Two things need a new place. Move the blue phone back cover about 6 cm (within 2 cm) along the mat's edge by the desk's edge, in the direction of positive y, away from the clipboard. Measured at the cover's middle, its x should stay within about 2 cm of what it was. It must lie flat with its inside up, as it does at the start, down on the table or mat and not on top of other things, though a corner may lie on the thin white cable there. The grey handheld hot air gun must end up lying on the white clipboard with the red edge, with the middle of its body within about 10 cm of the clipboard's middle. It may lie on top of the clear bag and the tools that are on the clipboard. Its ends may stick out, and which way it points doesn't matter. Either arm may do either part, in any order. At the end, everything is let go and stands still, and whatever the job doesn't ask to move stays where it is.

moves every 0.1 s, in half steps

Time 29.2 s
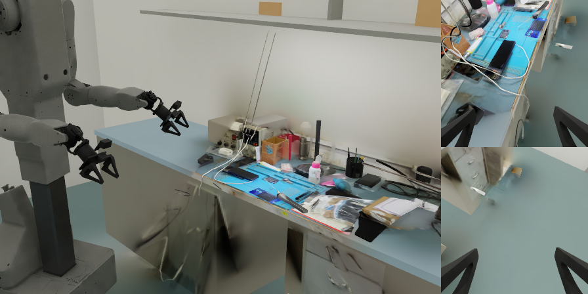C520 R402667615568562462461487409089e268634684 L460665751576561478460516410089e318634803 E500547

B505500499
R500498496 L504490500 B510499499
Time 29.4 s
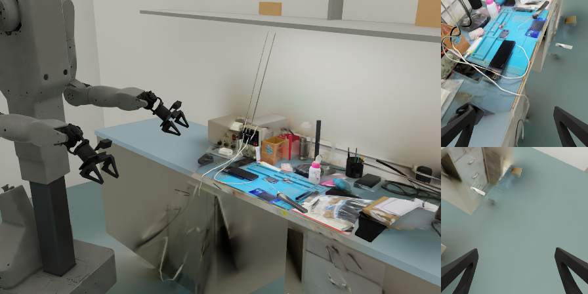C520 R402667615568562462461487409089e268634684 L460665751576561478460516410089e318634803 E500547

R500498496 L504490498 B515499499
R501498497 L504494498 B518499499
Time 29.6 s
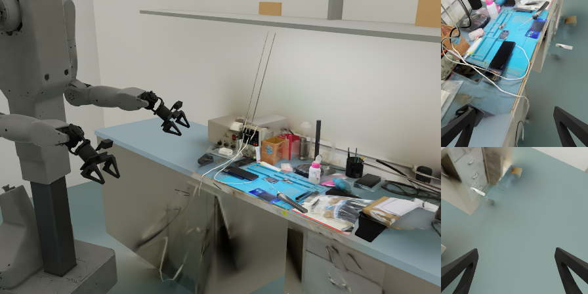C520 R403667615568562462461487409089e269634684 L461665750576561478460516410089e319634802 E500547

L504494500 B520499499
L504494500 B520498499
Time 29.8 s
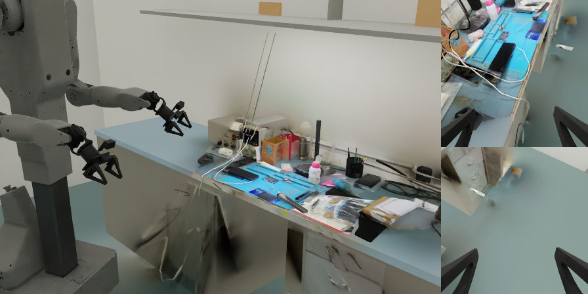C520 R406667614568562462461487409089e272634683 L464665749576561478460516410089e322634801 E500547

L502496499 B520498499
B520498500
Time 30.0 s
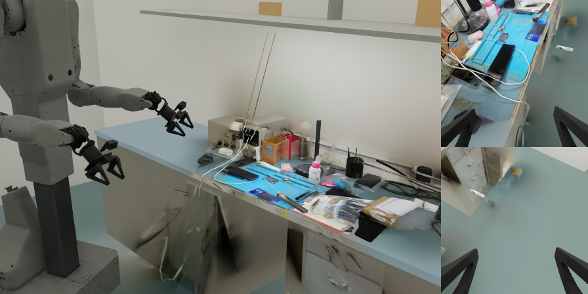C520 R408667613568562462461487409089e273634682 L466665748576561478460516410089e323634800 E500547

B520498500
B520498499
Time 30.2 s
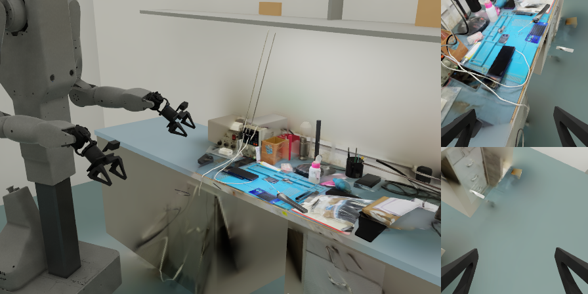C520 R411667611568562462461487409089e276634680 L469665747576561478460516410089e326634799 E500547

B520498499
B520498499
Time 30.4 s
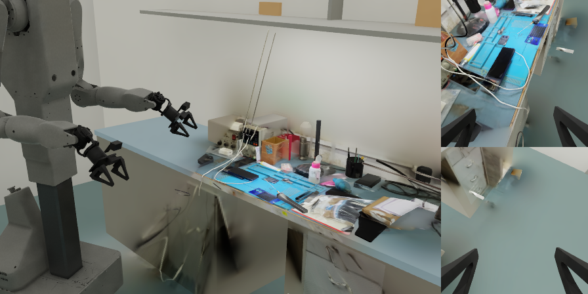C520 R413667610568562462460487409089e278634679 L471665745576561478460516410089e329634797 E500547

B520498499
B520498499
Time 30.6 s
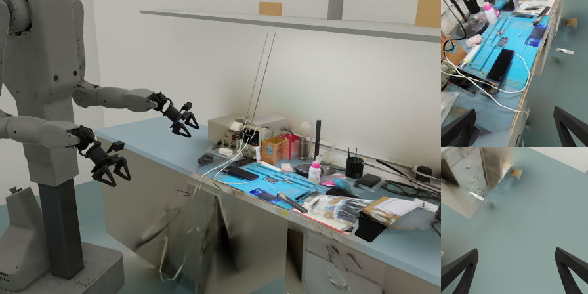C520 R415667609568562461460487409089e281634678 L473665744576561478460516410089e331634796 E500547

B520498499
B520498499
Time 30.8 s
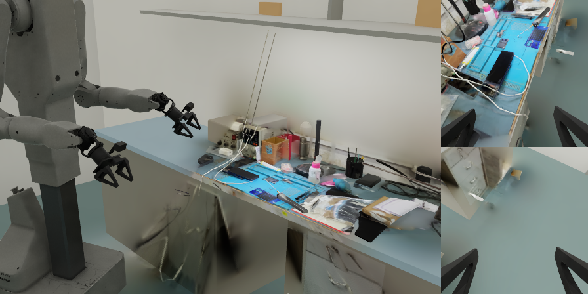C520 R417667608568562461460487409089e283634677 L476665743576561478460516410089e333634795 E500547

B520498499
B520498499
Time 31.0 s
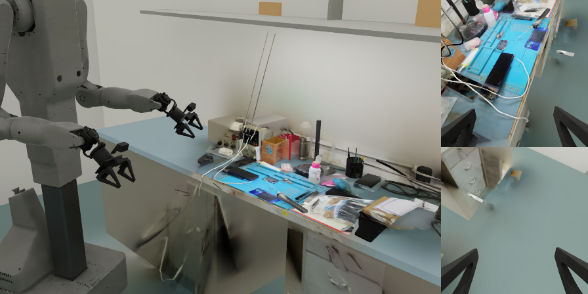C520 R419667606568562461460487409089e285634676 L478665742576561478460516410089e336634794 E500547

B520498499
B520498499
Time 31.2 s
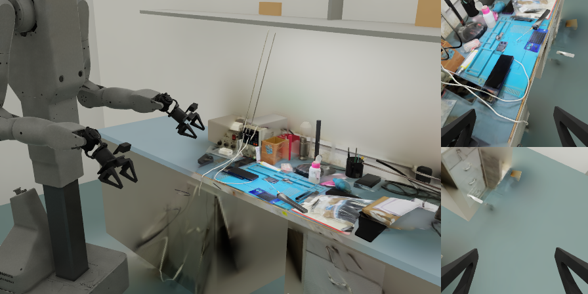C520 R422667605568562461460487409089e287634675 L480665740576561477460516410089e338634793 E500547

B520498499
B520498500
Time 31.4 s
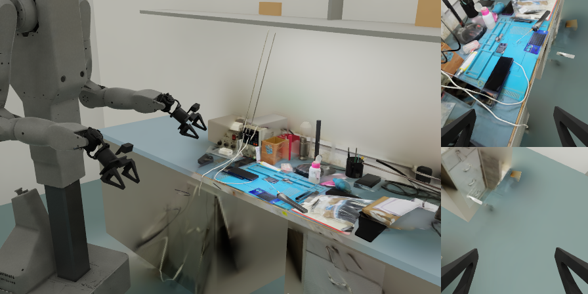C520 R424667604568562461460487409089e289634673 L482665739576561477460516410089e340634792 E500547

B520498499
B520498499
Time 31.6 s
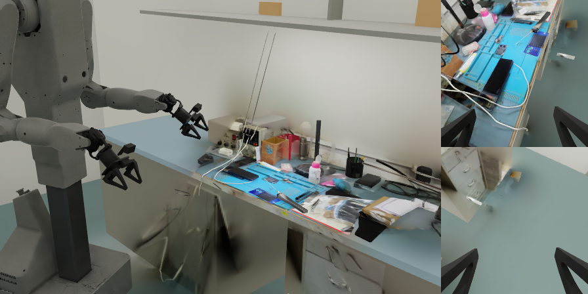C520 R426667603568562461460487409089e292634672 L485665738576561477460516410089e342634790 E500547

B520498499
B520498499
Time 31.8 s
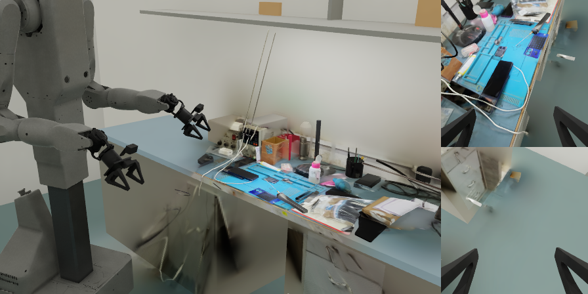C520 R428667601568562461460487409089e294634671 L487665736576561477460516410089e345634789 E500547

B520498499
B520498499
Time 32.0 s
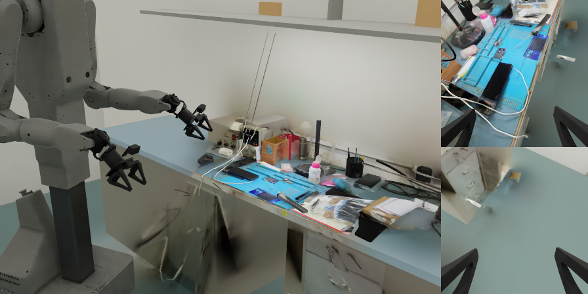C520 R430667600568562461460487409089e296634670 L489665735576561477460516410089e347634788 E500547

B520498499
B520498499
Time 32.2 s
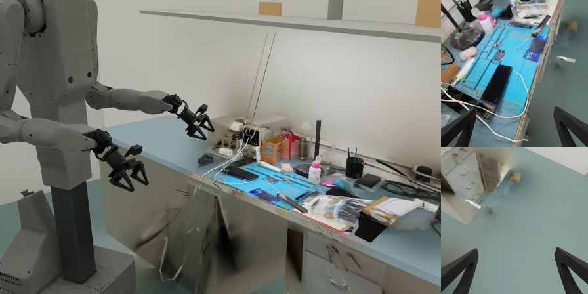C520 R432667599568562461460487409089e298634669 L491665734576561477460516410089e349634787 E500547

B520498499
B520498499
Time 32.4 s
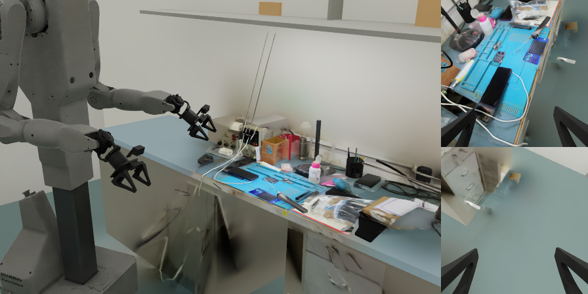C520 R434667598568562461460487409089e300634668 L493665733576561477460516410089e351634786 E500547

B520498499
B520498499
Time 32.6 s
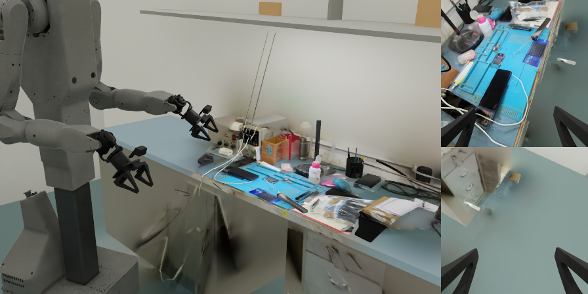C520 R436667597568562461460487409089e302634667 L495665731576561477460516410089e353634785 E500547

B520498499
B520498499
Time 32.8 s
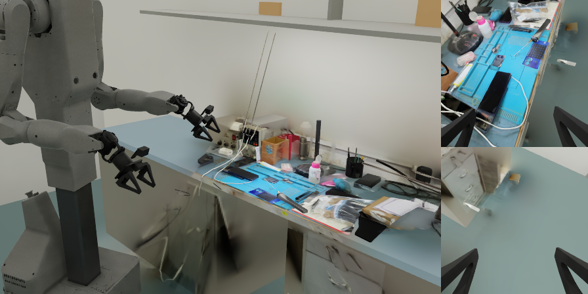C520 R439667595568562461460487409089e305634665 L498665730575561477460516410089e356634783 E500547

B520498499
B520498499
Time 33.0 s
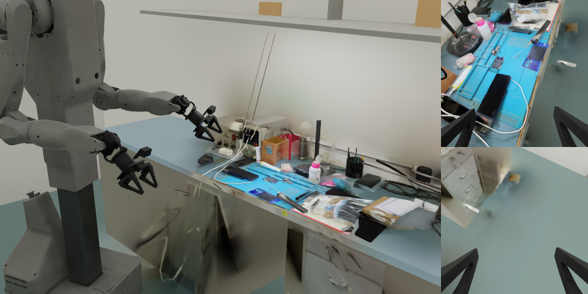C520 R441667594568562461460487409089e307634664 L500665728575561477459516410089e359634782 E500547

B520498499
B520498499
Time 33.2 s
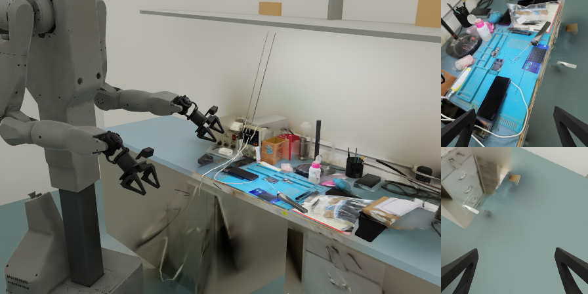C520 R442667593568562461459487410089e309634663 L502665727575561477459516410089e360634781 E500547

B520498499
B520498499
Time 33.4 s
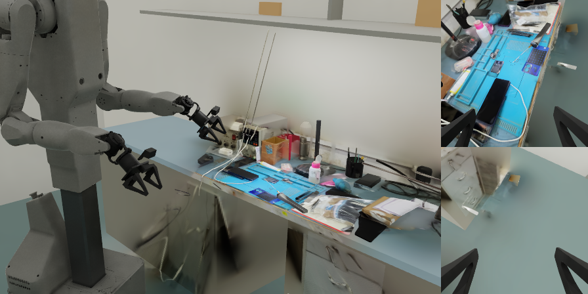C520 R445667592568562461459487410089e311634662 L504665726575561477459516410089e363634780 E500547

B520497499
B520497499
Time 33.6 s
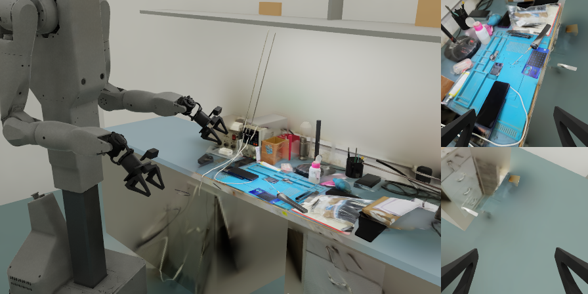C520 R447667590568562461459487410089e314634661 L507665724575561477459516410089e365634778 E500547

B520498499
B520498499
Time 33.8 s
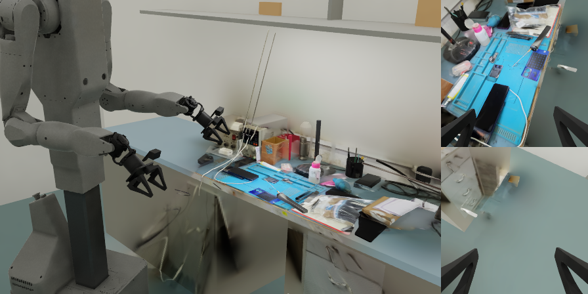C520 R449667589568562461459487410089e315634660 L509665723575561477459516410089e367634777 E500547

B520498499
B520498499
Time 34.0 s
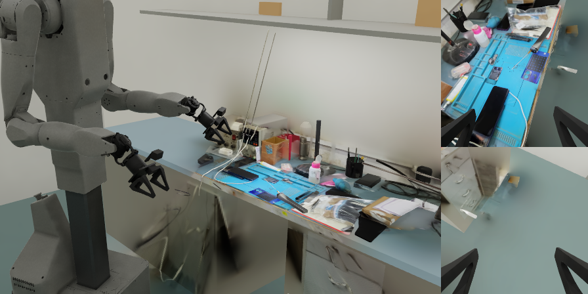C520 R451667587568562460459487410089e318634658 L512665722575561477459516410089e370634776 E500547

B520498499
B520498499
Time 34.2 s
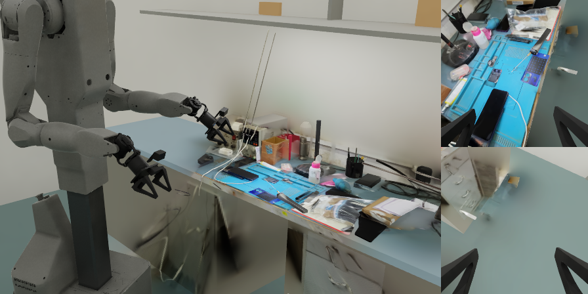C520 R454667586568562460459487410089e320634657 L514665720575561477459516410089e372634775 E500547

B520498499
B520498499
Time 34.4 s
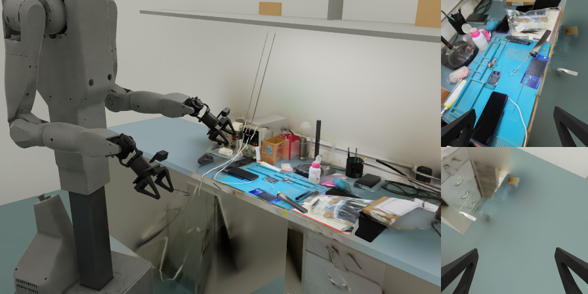C520 R455667585568562460459487410089e322634656 L515665719575561476459516410089e374634774 E500547

B520498499
B520498499
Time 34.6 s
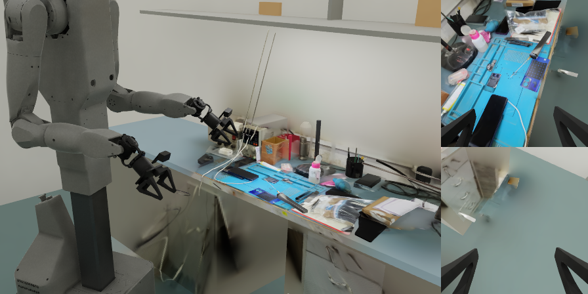C520 R457667584568562460459487410089e324634655 L518665718575561476459516410089e376634773 E500547

B520498499
B520498499
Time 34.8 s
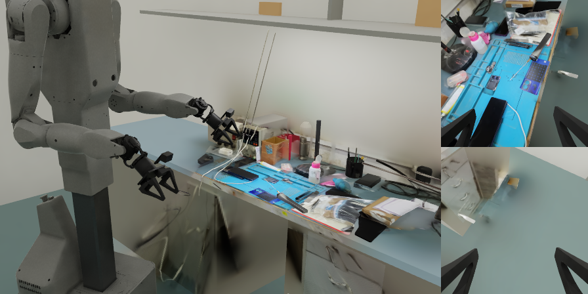C520 R459667583568562460459487410089e326634654 L520665717575561476459516410089e379634771 E500547

B520498499
B520498499
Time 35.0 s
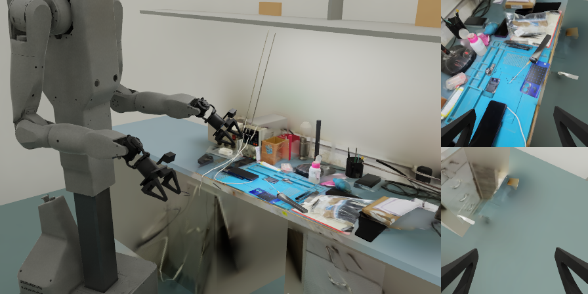C520 R462667581567562460459487410089e329634653 L523665715575561476459516410089e381634770 E500547

B520498499
B520498499
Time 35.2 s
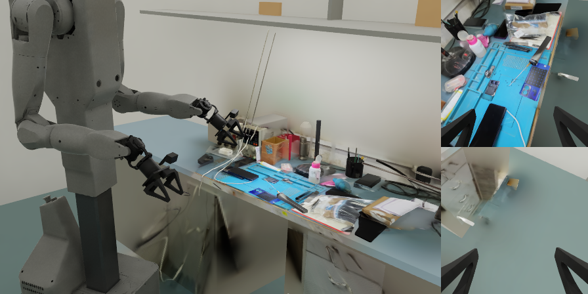C520 R464667580567562460459487410089e331634651 L525665714575561476459516410089e384634769 E500547

B520498500
B520498499
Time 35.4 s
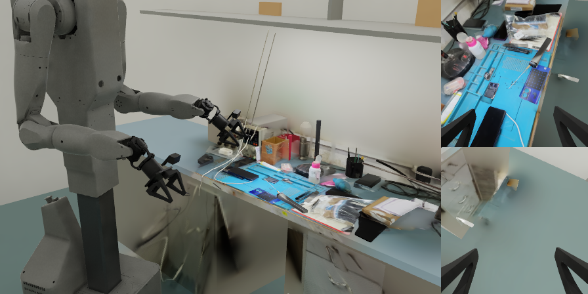C520 R466667579567562460459487410089e333634650 L527665713575561476459516410089e385634768 E500547

B520498499
B520498499
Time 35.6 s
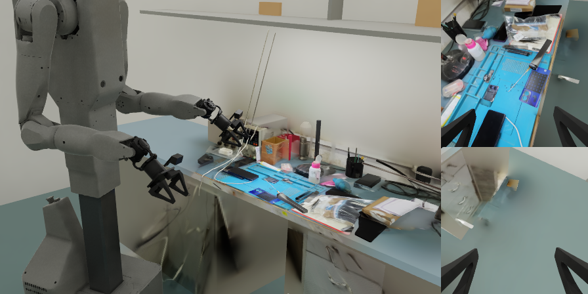C520 R469667577567562460459487410089e335634649 L529665711575561476458516410089e388634766 E500547

B520498499
B520498499
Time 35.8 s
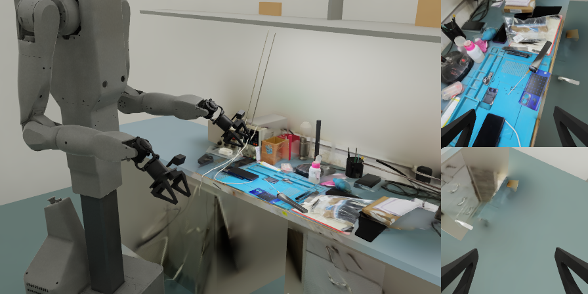C520 R471667576567562460458487410089e338634648 L532665710575561476458516410089e390634765 E500547

B520498499
B520498499
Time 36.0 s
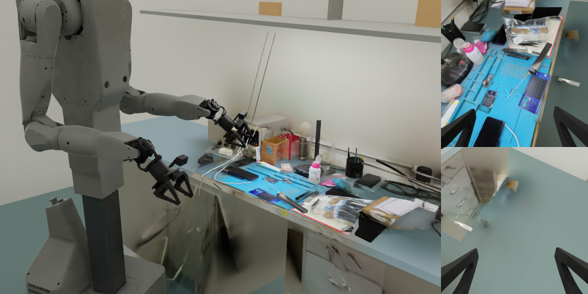C520 R473667574567562460458487410089e340634647 L534665708575561476458516411089e393634764 E500547

B520498499
B520498499
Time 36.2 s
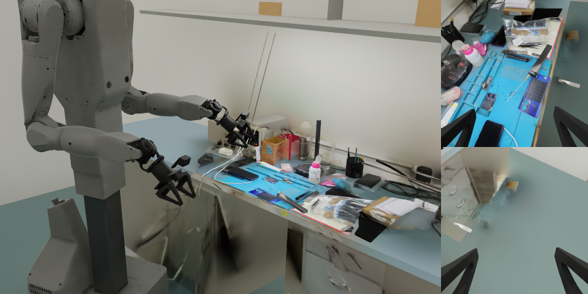C520 R475667573567562460458487410089e342634645 L536665707575561476458516411089e395634763 E500547

B520498499
B520498499
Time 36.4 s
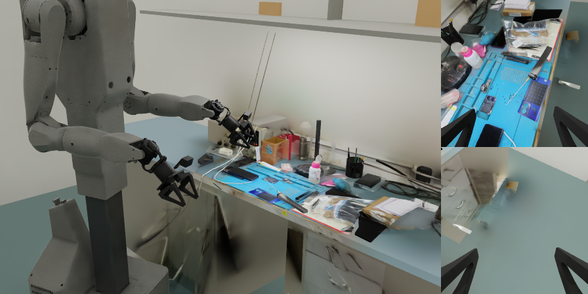C520 R476667572567562460458487410089e344634645 L538665706575561476458516411089e397634762 E500547

B520498499
B520498499
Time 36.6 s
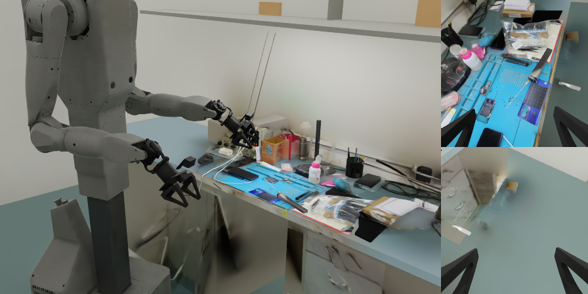C520 R479667571567562460458487410089e346634643 L540665705575561476458516411089e399634760 E500547

B520498499
B520498499
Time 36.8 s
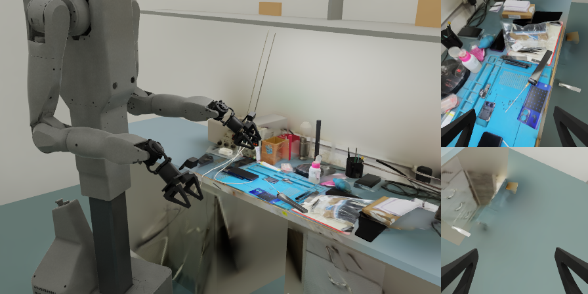C520 R481667569567562460458487410089e348634642 L543665703575561476458516411089e402634759 E500547

B520498499
B520498499
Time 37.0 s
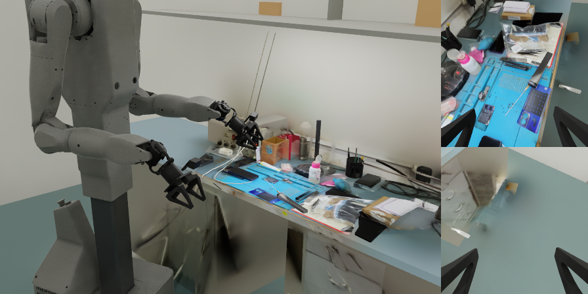C520 R483667568567562460458487410089e350634641 L544665702575561476458516411089e404634758 E500547

B520498499
B520498499
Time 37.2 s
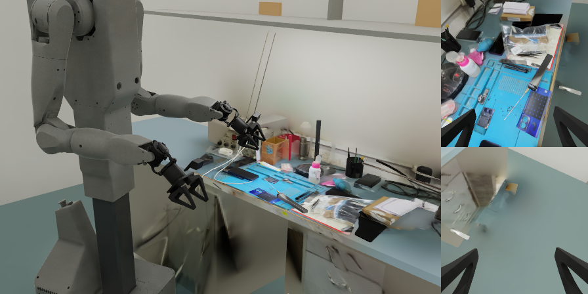C520 R485667567567562460458487410089e352634640 L547665701575561476458516411089e406634757 E500547

B520498499
B520498499
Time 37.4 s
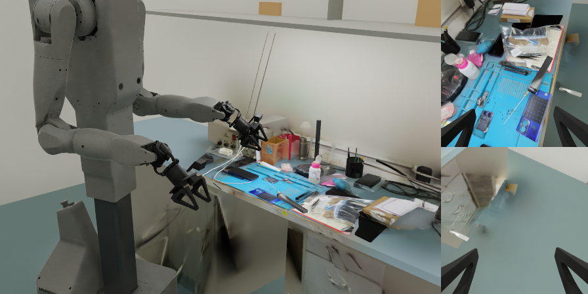C520 R488667565567562460458487410089e355634638 L549665699575561476458516411089e409634755 E500547

B520498499
B520498499
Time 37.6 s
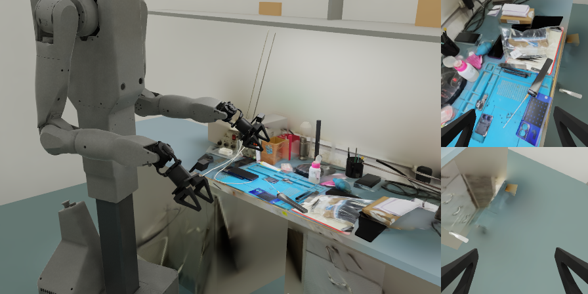C520 R489667564567562459458487410089e357634637 L551665698575561475458516411089e410634754 E500547

B520498499
B520498499
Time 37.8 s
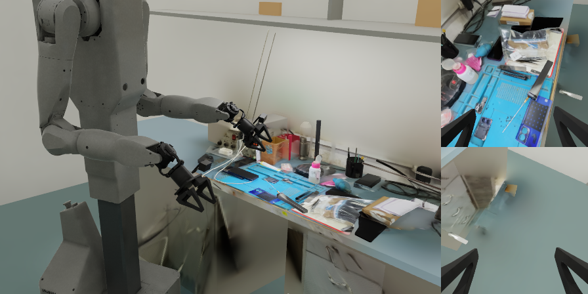C520 R491667563567562459458487410089e359634636 L553665696575561475458516411089e413634753 E500547

B520498499
B520498499
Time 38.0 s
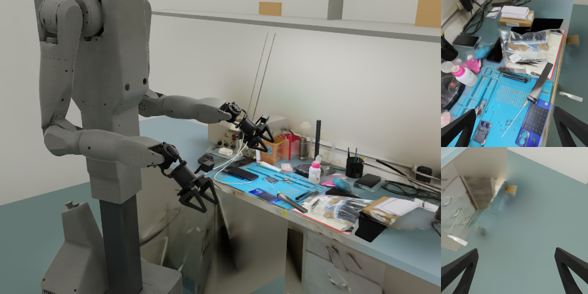C520 R494667561567562459458487410089e361634635 L556665695575561475458516411089e415634751 E500547

B520498500
B520498499
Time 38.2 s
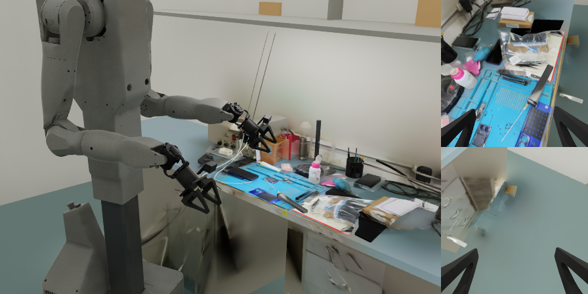C520 R496667560567562459458487410089e364634633 L558665693575561475458516411089e418634750 E500547

B520498499
B520498499
